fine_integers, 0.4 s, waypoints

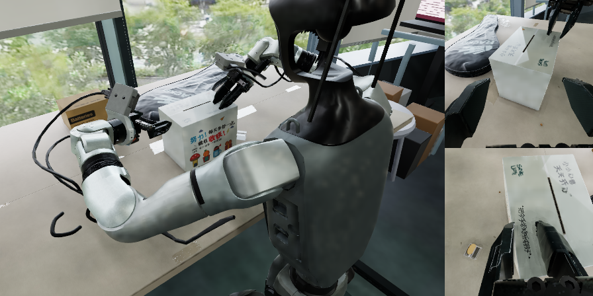R 333 -65 162, 15 73 -67, 99 -15 6, 24. L 348 114 176, 34 -90 -26, -93 -36 1, 81. Camera -209 359 537, 62 -50 -60, -62 -78 0
33320,-6492,16234,-18666,-16506,-8917,2352,34797,11358,17553,17006,-11566,12954,8112

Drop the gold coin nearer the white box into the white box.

24022,-7345,11670,-20450,-13640,-10198,2932,34793,11356,17542,17007,-11573,12939,8155
